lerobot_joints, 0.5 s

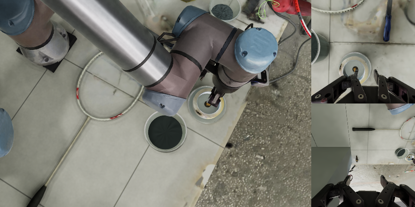R joints 44 -126 111 -94 -70 -42, 374 -266 418, 46 1 -89, 1 100 2, 88. L joints 89 -69 111 -132 -90 0, 546 322 40, 0 0 -100, 0 100 0, 48. Camera 484 62 776, -10 18 -98, 87 50 0
{"right_j1.pos": 43.7, "right_j2.pos": -125.9, "right_j3.pos": 110.8, "right_j4.pos": -93.5, "right_j5.pos": -70.1, "right_j6.pos": -41.8, "right_grip.pos": 100, "left_j1.pos": 88.7, "left_j2.pos": -68.5, "left_j3.pos": 111.3, "left_j4.pos": -132.4, "left_j5.pos": -89.7, "left_j6.pos": -0.5, "left_grip.pos": 54}

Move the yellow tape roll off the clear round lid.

{"right_j1.pos": 43.7, "right_j2.pos": -125.9, "right_j3.pos": 110.8, "right_j4.pos": -93.5, "right_j5.pos": -70.1, "right_j6.pos": -41.8, "right_grip.pos": 100, "left_j1.pos": 88.8, "left_j2.pos": -66.8, "left_j3.pos": 112.2, "left_j4.pos": -134.9, "left_j5.pos": -89.7, "left_j6.pos": -0.4, "left_grip.pos": 35}
